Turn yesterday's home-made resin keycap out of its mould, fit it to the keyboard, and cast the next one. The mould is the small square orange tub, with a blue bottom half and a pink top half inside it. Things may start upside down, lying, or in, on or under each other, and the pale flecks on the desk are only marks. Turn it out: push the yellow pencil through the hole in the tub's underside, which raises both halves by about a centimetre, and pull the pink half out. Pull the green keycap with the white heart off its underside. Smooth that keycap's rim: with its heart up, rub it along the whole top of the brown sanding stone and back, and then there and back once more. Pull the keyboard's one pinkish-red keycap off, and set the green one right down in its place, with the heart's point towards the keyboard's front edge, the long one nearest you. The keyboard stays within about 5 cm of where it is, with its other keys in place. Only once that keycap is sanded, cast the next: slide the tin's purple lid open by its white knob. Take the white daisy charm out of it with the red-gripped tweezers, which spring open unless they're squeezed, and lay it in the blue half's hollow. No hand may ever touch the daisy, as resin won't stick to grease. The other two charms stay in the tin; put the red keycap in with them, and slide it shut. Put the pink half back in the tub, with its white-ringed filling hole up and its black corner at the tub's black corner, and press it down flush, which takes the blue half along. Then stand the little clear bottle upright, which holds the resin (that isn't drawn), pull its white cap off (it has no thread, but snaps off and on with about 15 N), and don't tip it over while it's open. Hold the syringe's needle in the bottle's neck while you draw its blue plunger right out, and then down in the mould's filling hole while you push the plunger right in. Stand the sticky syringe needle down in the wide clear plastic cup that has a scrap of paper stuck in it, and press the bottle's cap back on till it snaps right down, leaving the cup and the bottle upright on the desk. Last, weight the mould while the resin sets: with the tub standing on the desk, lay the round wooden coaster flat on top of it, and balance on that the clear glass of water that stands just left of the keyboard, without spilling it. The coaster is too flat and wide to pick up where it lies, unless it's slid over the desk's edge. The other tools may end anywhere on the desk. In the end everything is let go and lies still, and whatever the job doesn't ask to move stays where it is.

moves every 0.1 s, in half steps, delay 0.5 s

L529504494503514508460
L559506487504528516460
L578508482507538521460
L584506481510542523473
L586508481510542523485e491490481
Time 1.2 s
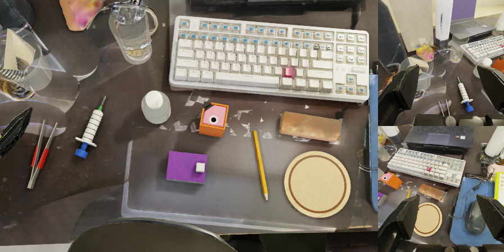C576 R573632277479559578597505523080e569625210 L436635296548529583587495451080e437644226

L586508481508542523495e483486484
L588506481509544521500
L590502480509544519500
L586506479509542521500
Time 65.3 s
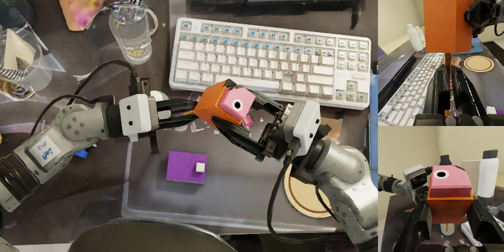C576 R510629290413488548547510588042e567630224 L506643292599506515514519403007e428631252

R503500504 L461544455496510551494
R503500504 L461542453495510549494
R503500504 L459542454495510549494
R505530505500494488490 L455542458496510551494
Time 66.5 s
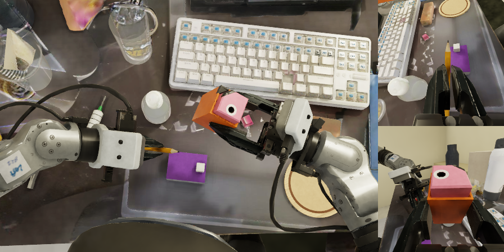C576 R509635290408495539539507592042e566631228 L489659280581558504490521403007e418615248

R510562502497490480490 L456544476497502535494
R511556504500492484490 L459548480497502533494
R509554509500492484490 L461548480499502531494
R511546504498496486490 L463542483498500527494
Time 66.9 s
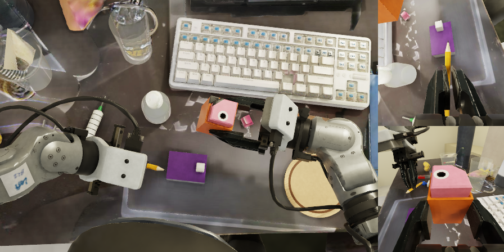C576 R509652291404515522523501597042e562632236 L481664273560580501477518404007e417610248

R510536502498498490490 L472538486497500519494
R509528503499500494490 L478536491498498512494
R505522505 L481534495498498510494
R507520505 L479532497498498510494
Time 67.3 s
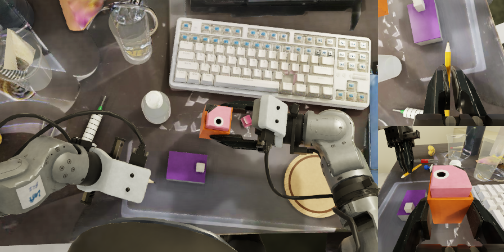C576 R509662291404525514514500599042e558633242 L477670270546589499472514405007e418611250

R505518505 L481530497497498509494
R507518505 L481528495497498509494
R507516505 L483528494497498507494
R509512507 L483524494499498506494
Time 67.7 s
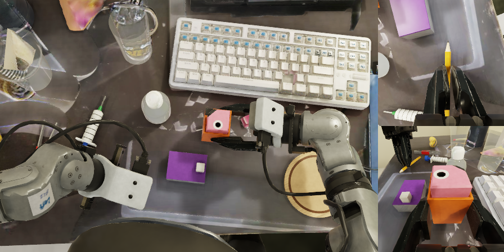C576 R510667291405528511512500599042e555634245 L475674268540592499470512406007e419614250

R507508505 L483518494499498506494
R505504505 L485514494497498507494
R505502505 L485514494497498507494
R505502505 L485514492497498507494
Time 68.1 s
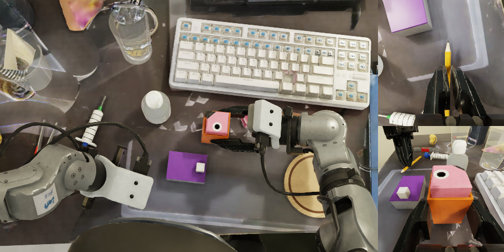C576 R510670291405529511512500599042e552635246 L474677268539592499470512405007e419616250

R505502505 L483512493497498507494
R503502506 L483512493497498509494
R503502506 L485512492497498507494
R503502504 L483514493497498509494
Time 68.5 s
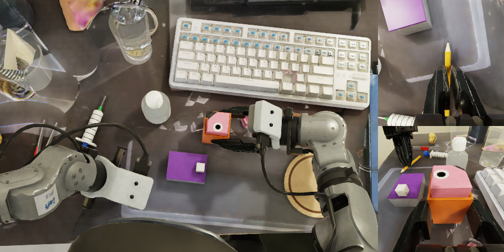C576 R510671291405529511512500599042e551635247 L474678269539592500470512405007e419616250

L485512492497498507494
L485512492497498507494
L485512492497498507494
L485512492497498507494
L485512492497498507494
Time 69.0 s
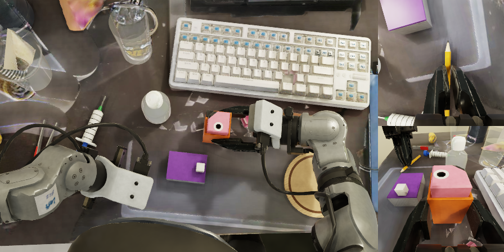C576 R510671292405529511512500599042e551635248 L474678269538592500470512405007e419616250

L485512492497498507494
L485512492497498507494
L485510492497500507494
L489508496
L494504499
L496504499
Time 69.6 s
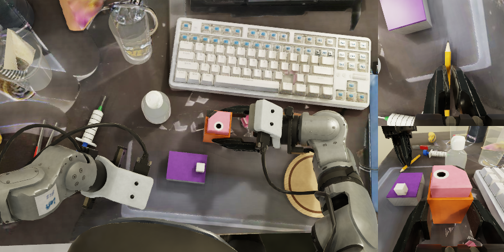C576 R510671292405530512512500599042e551635248 L474678269538592500470512405007e419616250

L496502499
hold
hold
hold
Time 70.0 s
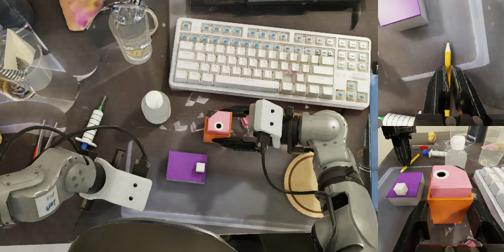C576 R510671292405530512512500599042e551634248 L473679268537593499470511405007e419616250

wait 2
L498502500498498500540
L498502500498498500540
L500500500500500500536
L499500496498500500516
L497502494496500501505
L497502492
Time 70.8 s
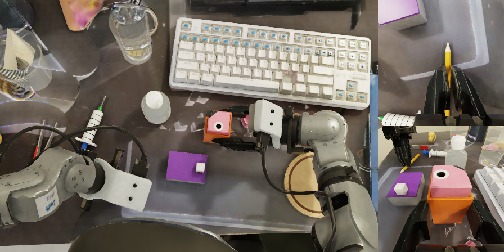C576 R510671292405530511512500599042e551634248 L473680268536593499470510405011e419616250

L497502494
L497502494
L497502494
L497502496
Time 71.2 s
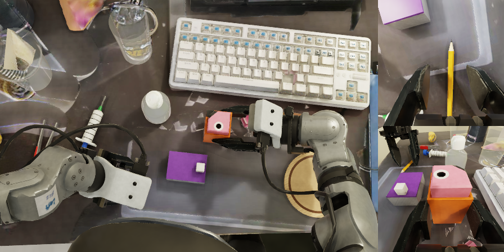C576 R510671292405530511512500599042e551634248 L473679269537593500470512405050e419616250

L511466504495498497500
L522430515493496491500
L548424533493494479500
L563440543492494471500
L561462541490492471500
L560464546490492471500
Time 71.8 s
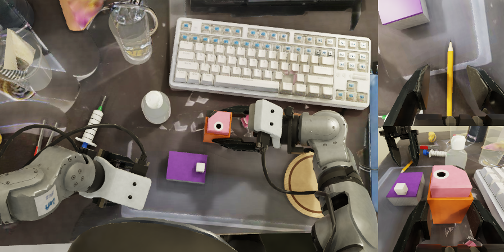C576 R510671292405530511512500599042e551634248 L473679269537593500470512405050e419616250

L560462550490492471500
L560462548492492471500
L558462550492492471500
L558462550492492471500
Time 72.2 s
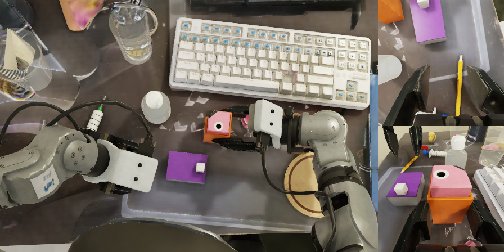C576 R510671292405530511512500599042e551634248 L480669273546589495473509404051e421616253

L556460550494492473500
L538470535497494480500
L531472530497496482500
L531472528498496484500
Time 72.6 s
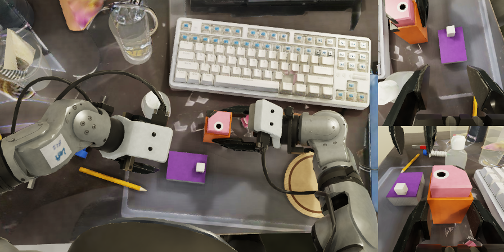C576 R510671292405530511512500599042e551634248 L489665280559580492479505402051e425620258

L533468529499496482500
L528472526500496486500
L524474523500498486500
L523474521500498488500
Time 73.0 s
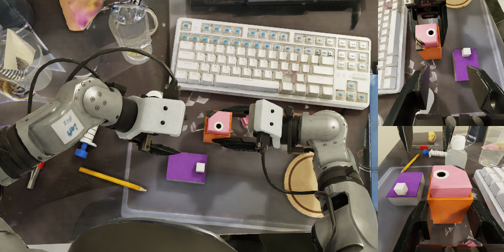C576 R510671292405530511512500599042e551634248 L497661286568572490483503401051e430624262

L521474519500498488500
L521472519502498488500
L521474517502498488500
L519474515502498490500
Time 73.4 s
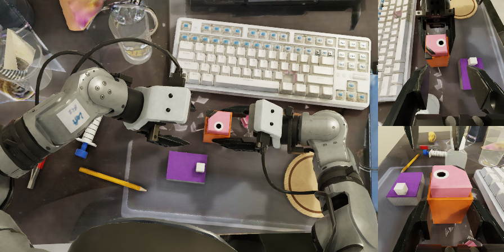C576 R510671292405530511512500599042e551634248 L501659289573568490485501401051e433625263

L516476514503500491500
L512478510503500493500e509506503
L509480509503500493500e508506501
L507482509505500493500
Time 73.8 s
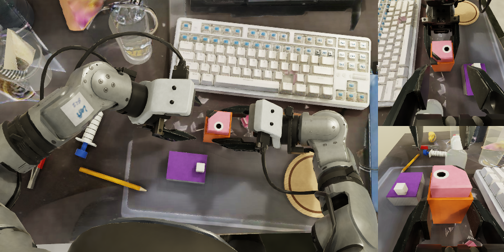C576 R510671292405530511512500599042e551634248 L503658291576565489486500401051e434626265

L505482509505500495500
L507482509505500495500
L507482509505500495500
L507482509505500495500
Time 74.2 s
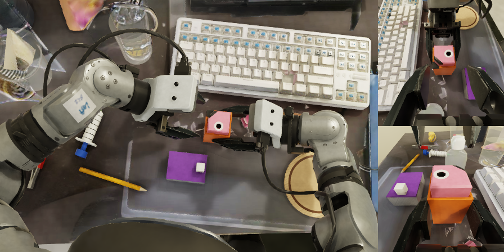C576 R510671292405530511512500599042e551634248 L505657292577563489487499401051e435627265

L507482509505500495500
L507482509505500495500
L507482509505500495500
L507486507
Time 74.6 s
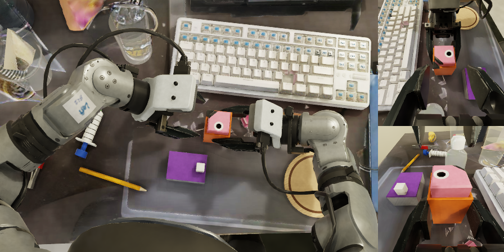C576 R510671292405530511512500599042e551634248 L504657292577563489487499401051e436627265

L505490503
L504494501
L502496500
L502496500
L502496500
hold
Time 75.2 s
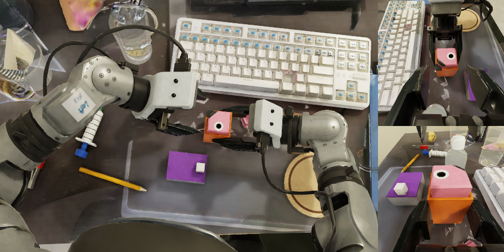C576 R510671292405530511512500599042e551634248 L505656293578562490487501401051e436627265

hold
L514512500498498500500
L524522496496496503500
L526530496497496505500
L519530495497496505500
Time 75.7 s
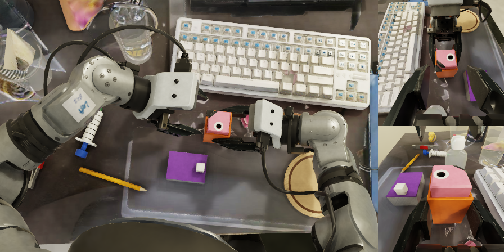C576 R510671292405530511512500599042e551634248 L505655293578561490486501401051e436627265

L512522498
L510518498
L510518497
L514516496
L512516496
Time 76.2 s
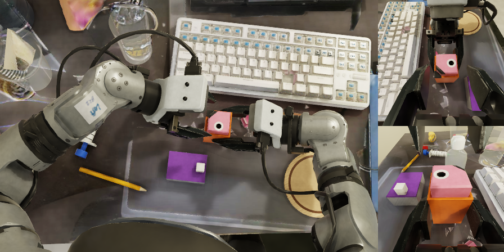C576 R510671292405530511512500599042e551634248 L509658292579561490488500401051e438629266

L514516496
L512514498
L510512498
L504508499
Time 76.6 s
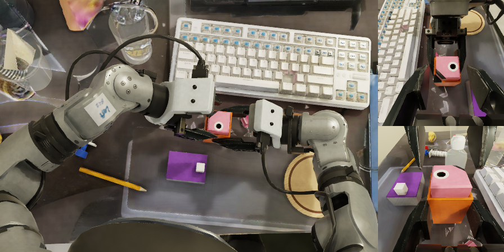C576 R510671292405530511512500599042e551634248 L511660292578562491489499401051e440630266

L502504498
hold
hold
hold
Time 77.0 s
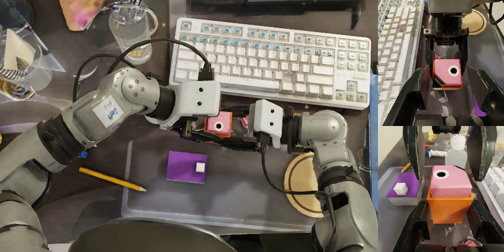C576 R510671292405530511512500599042e551634248 L513662291578562491489499401051e442631266

hold
hold
hold
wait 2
R500504498 L500500500500500500460
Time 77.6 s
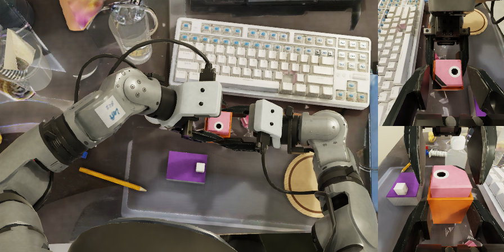C576 R510671292405530511512500599042e551634248 L514663292578562491490499401051e443632266

R501506496498500498490 L500500500500500500460
R503510493495500497490 L500500500500500500462
R503514491493500495490 L500500500500500500466
R503512491495500497490 L500476500500500500466
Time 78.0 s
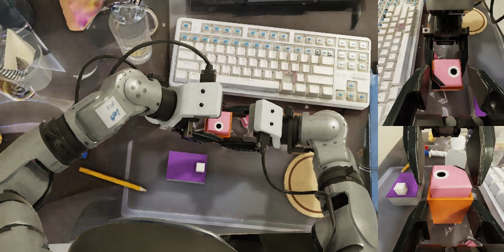C576 R510671292405530511512500599042e551634248 L514663291578562491489499401051e443632266

R503512491 L500458500500500500466
R503510491 L500454500
R503510491 L500458500
R503510491 L500464498
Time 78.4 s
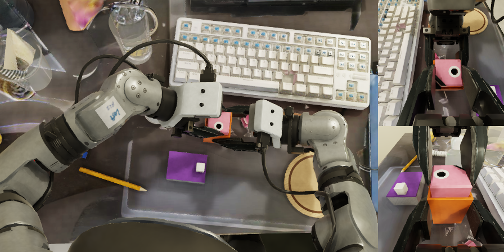C576 R510671292405530511512500599042e551634248 L514663291578562491489499401035e442631266

R503512491 L500466500
R503512491 L500472500
R503510491 L498476500
R503510491 L498480502
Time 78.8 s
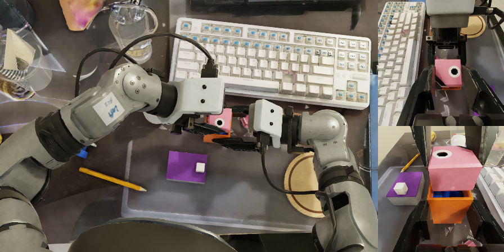C576 R510671292405530511512500599042e551634248 L514658292577563492489500401035e442629268

R501508494 L498486502
R501504496498500500490 L500492502
R500502498 L500494500
R498498500500500502490 L498494502
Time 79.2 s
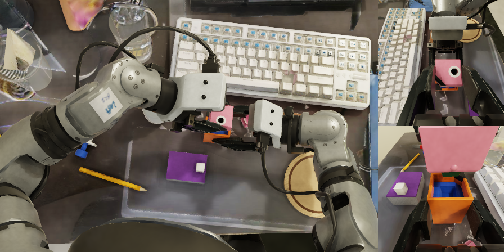C576 R510671292405530511512500599042e551634248 L514653291577563491489500401035e442628269

L500494502
L498496502
L500496502
L500496502
